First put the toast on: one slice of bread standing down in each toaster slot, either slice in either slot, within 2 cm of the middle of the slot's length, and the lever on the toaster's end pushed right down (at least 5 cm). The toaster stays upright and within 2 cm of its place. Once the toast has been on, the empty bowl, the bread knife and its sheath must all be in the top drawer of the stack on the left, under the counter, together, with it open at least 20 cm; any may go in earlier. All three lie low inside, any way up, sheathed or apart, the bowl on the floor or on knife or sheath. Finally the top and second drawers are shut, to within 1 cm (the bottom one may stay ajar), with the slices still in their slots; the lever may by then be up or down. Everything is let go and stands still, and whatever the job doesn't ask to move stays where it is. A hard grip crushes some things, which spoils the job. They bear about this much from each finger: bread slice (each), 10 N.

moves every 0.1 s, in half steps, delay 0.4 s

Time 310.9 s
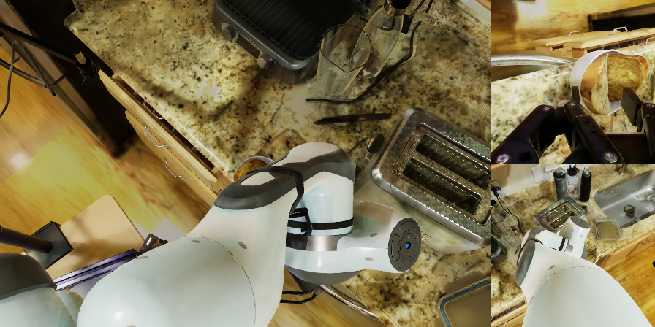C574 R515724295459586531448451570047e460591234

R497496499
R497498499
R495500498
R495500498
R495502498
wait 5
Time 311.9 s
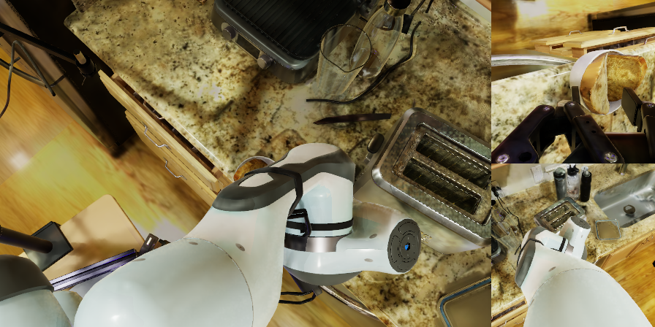C574 R515724295460586531448451570047e459591233

R492520507500498500500
R486542514500496500500
R478560521
R474576527
R483566523
R494552517496496501500
R494526524
R491508533
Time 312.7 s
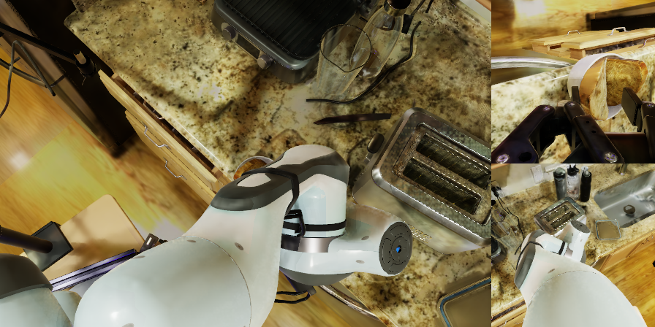C574 R512727296460586532448450569047e460591234

R484496542
R481488550
R488490541
R494492530
R500496522
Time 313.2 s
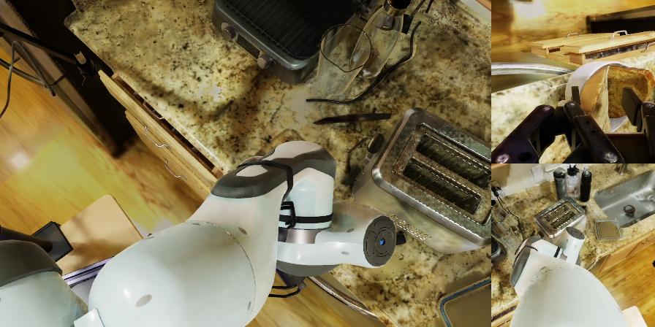C574 R509732298459586531447450568047e461591237

R502498516
R502500516497502499472
R502500516497502499472
R501500515497502499473
R501500513498502501488
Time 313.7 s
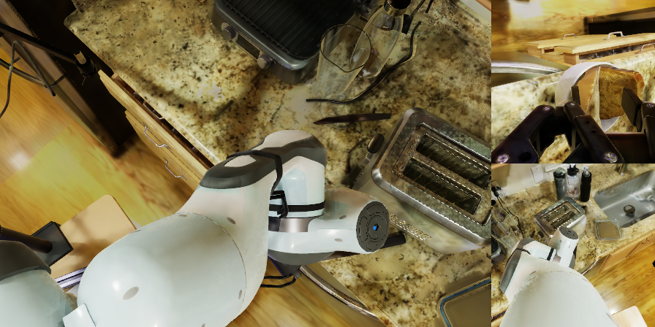C574 R506730302458586531446450567047e460591237

R502502506
R503502501
R504504499
R504504499
R504504499
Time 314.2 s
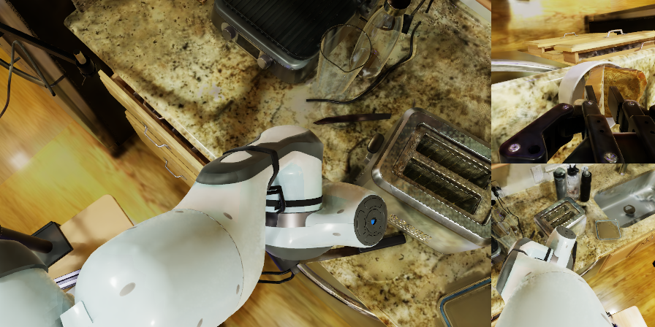C574 R506730304459586530446450568019e460591237

R502504499
R502504499
R502504499
R502504499
R502504499
R502504499
R502504499
R502504499
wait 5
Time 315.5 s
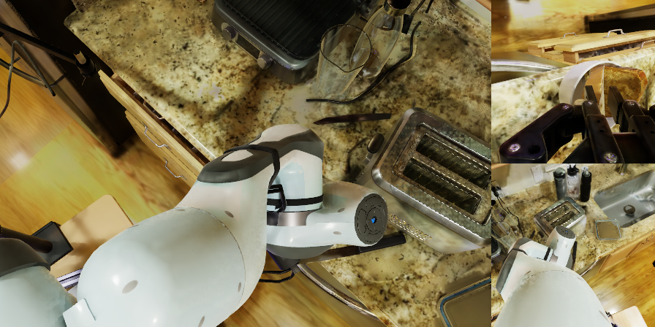C574 R506730304459586530447451569019e461591237

hold
R500474500
R498450501499498498500
R493410505493498492500
R486374503486498486500
R484338497488498485500
R481316490491498486500
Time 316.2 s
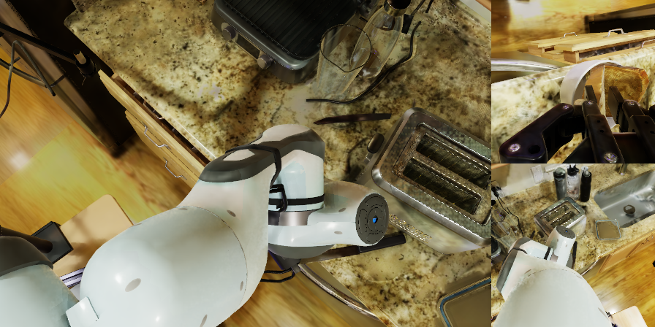C574 R507730304459586530447450569019e460591237

R488310481494500489500
R498314473496502489500
R517324472494508485500
R535334474491512482500
R573366479487524473500
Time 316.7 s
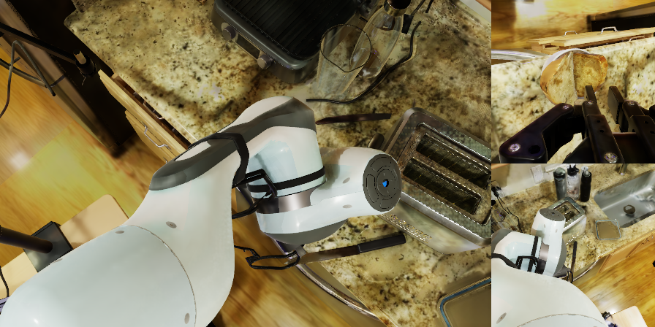C574 R507708308462589526445456571019e450589229

R606396486485536465500
R633444495483550461500
R651480503485560461500
R661506512487566466500
R669518517489570472500
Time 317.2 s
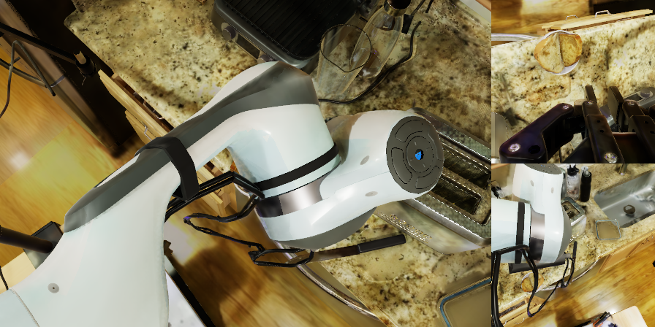C574 R515676307474592528447462576019e438590220

R675522521495576481500
R678520524499578487500
R676522523503580497500
R673524522505580502500
R662526520504574509500
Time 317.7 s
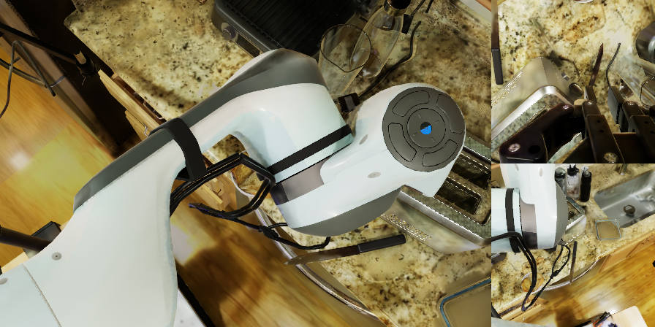C574 R543672309507596527477475594019e441589225

R651530520502568512500
R635522524497558514500
R622516522491550516500
R583504516490532512500
R553494510491518505500
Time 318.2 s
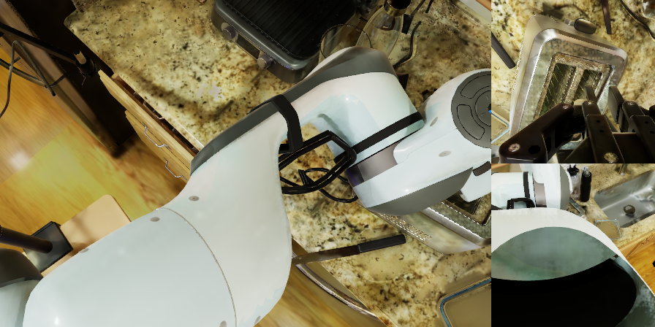C574 R573677312519595524528472592019e460591236

R526490501494508500500
R509486495493504498500
R501484491493502498500
R498486490492500497500
R497488493495500498500
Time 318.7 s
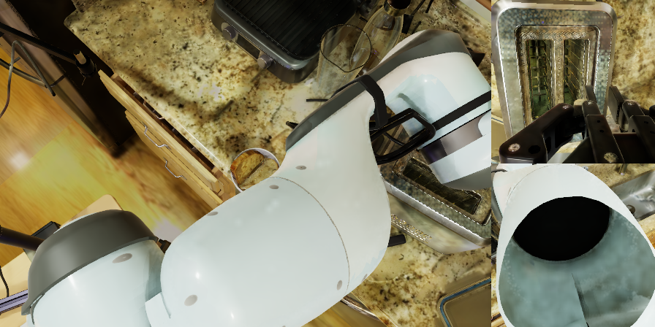C574 R591682316515597519552476582019e478598243

R494492496
R493496498
R493496498
R495496498
R495498498
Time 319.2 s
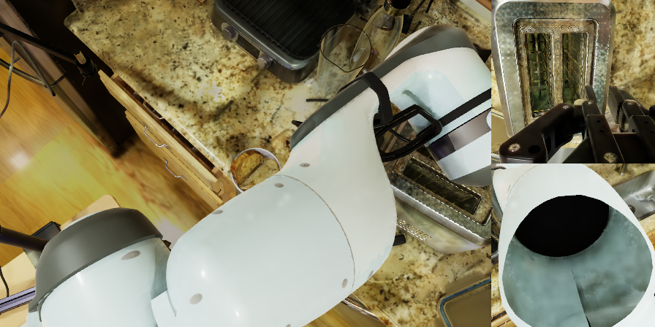C574 R592681316516597517553477582019e479599244

R497498497
R497500497
R497502497
R497504497
R497504497
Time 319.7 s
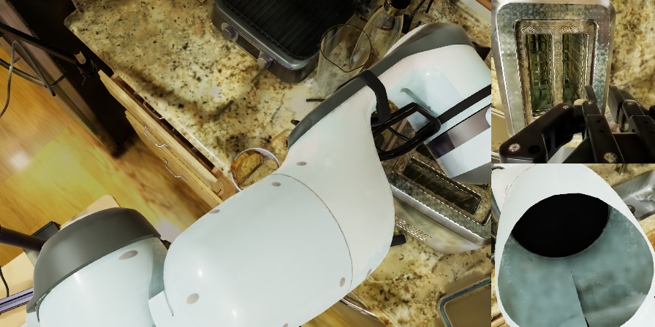C574 R591680316516597516553477582019e479599244

R497502499
hold
hold
hold
hold
hold
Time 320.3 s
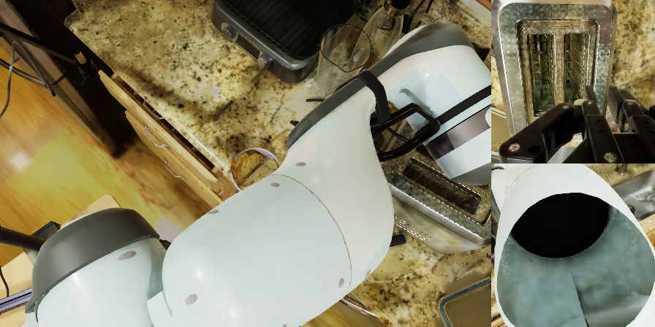C574 R591680315516597516553478582019e479598244

hold
R465528515497478497500
R428556531492458495500
R388566532488438492500
R362564525488428490500
R348548504487424488527
R341534486487422488527
R340524469488422490527
R341522460488420492514
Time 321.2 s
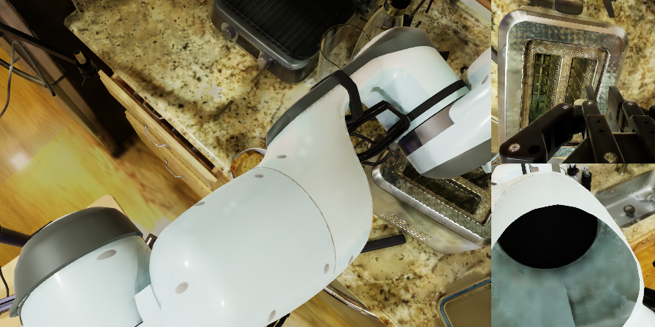C574 R581688320514598515535481592019e475597243

R348524455490422497500
R354530453494422500500
R370536457497426508500
R384542460498432511500
R399536472498444518500
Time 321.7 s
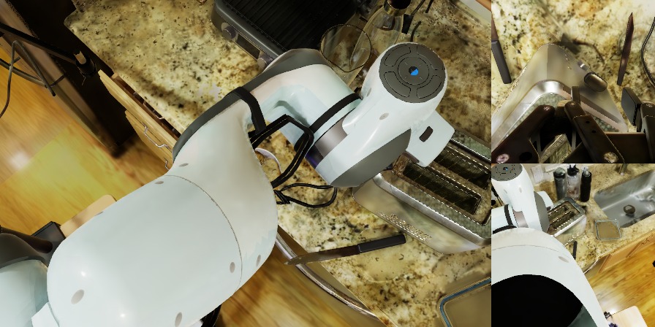C574 R552696318512599512486490598046e459591238

R407528482496454523500
R438510496498470518500
R467496508502482510500
R487488511504490505500
R493486511504494505500
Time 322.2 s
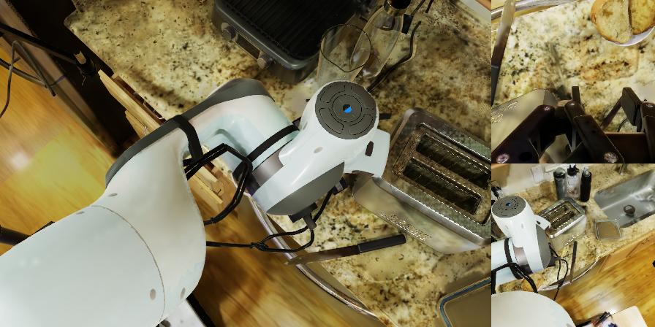C574 R528705308500600508446493584046e447589232

R495486510504494505500
R495486510506496504500
R500486511505496502500
R501488508
R502492506
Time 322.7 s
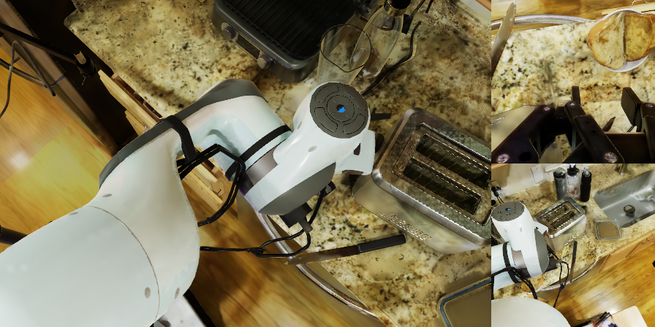C574 R522707307495600506440492579046e446589231

R502496506
hold
hold
R501504502
R500504500
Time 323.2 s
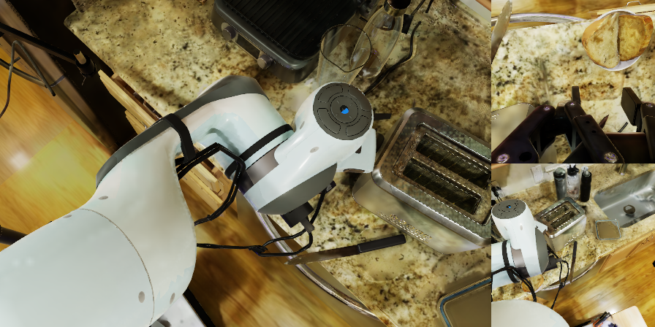C574 R522706308494599508438490578046e445589230

R500504500
R500504500
R501504502
R501504502
R501504502
R494524489508498514500
R485546478517494528500
R483568468521492539500
R485584465525492544500
R488586468525492542500
R489584472524492540500
R489576476522492535500
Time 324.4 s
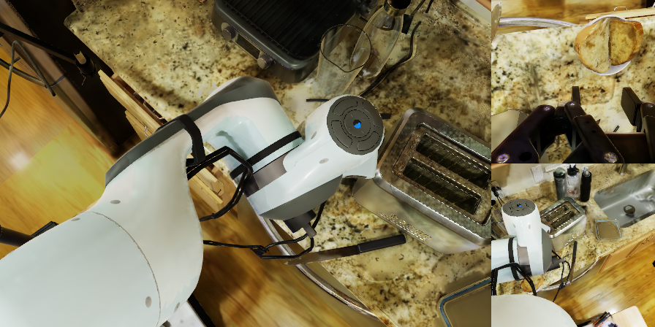C574 R520707308485598514438480576046e447589231

R491566482520492531500
R498544490512494521500
R505524496506498511500
R507510502
R505502502
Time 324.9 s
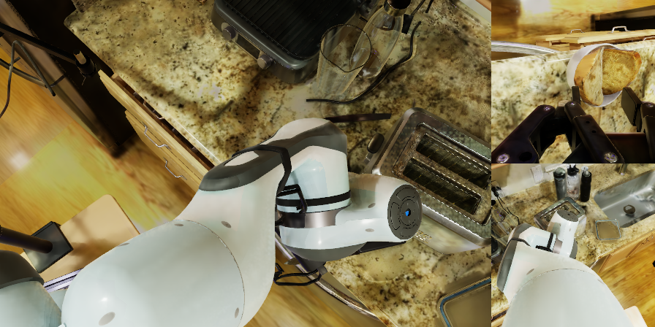C574 R515721301459587529443451566046e459591235

hold
hold
hold
hold
R491520504
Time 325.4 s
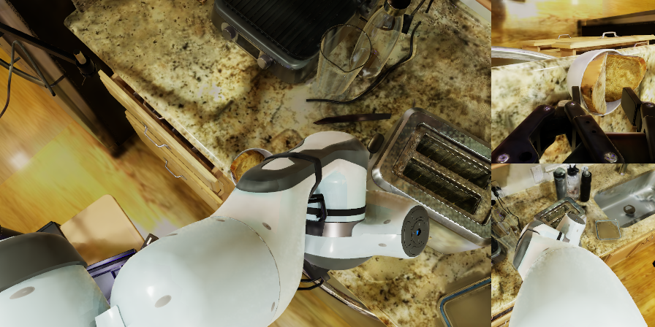C574 R515725301453583532445445563046e465593238

R478538510499504503500
R470556516
R466568517
R475556512
R482538505
R486514509
R482496515500500494500
R479486523500500494500
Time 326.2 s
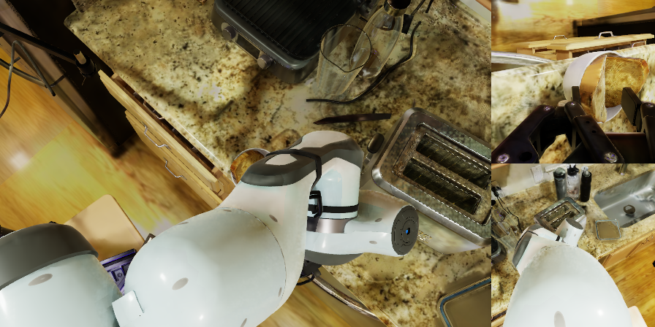C574 R512731303452581533448443564046e468594240

R474478527500500494500
R480480520497502493500
R487482511497504493500
R491486504497504493500
R493488498498504494500
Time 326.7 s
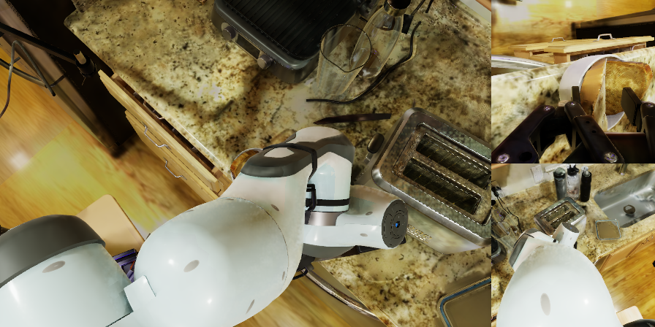C574 R509733306450581532448442563046e469594242

R492492497496506495500
R492492497496506495500
R492492497498504494500
R490494495
R492494497
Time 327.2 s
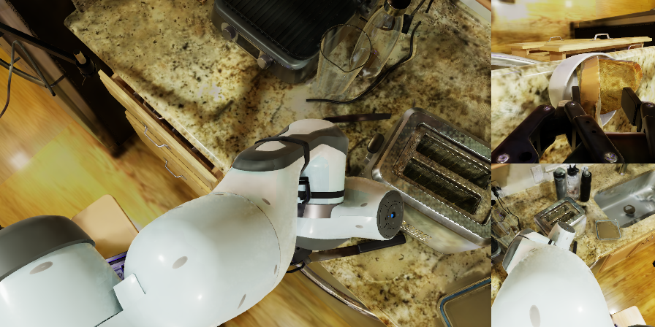C574 R508732308451581532447443562046e468594242

R497498497
hold
R503504501
R503504501
R503504501
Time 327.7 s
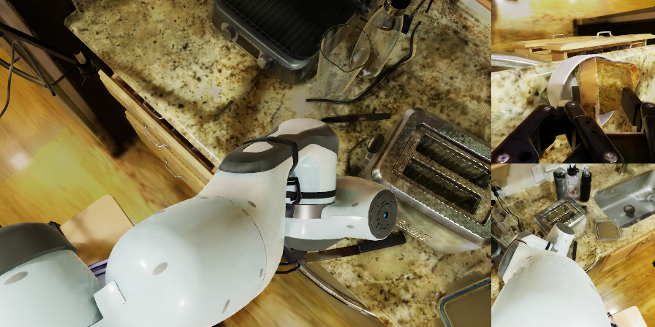C574 R506730308454582532446445564046e465593241

R503504501
R503504501
R503504501
R503504501
R503504501
R503504501499500503473
R503504501499500503473
R503504501499500503473
R503504501499500503489
R505502502
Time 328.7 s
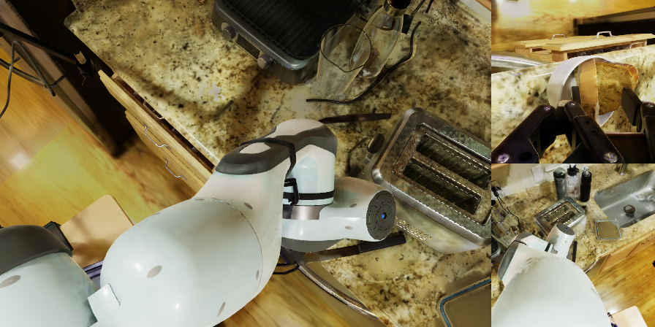C574 R506730308454583533446445564046e464593240

R505502502
R503500503
hold
hold
hold
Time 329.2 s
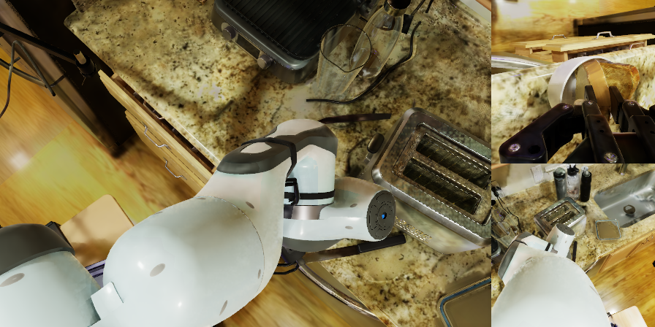C574 R506731308454582532447445564019e465593240

hold
hold
hold
hold
hold
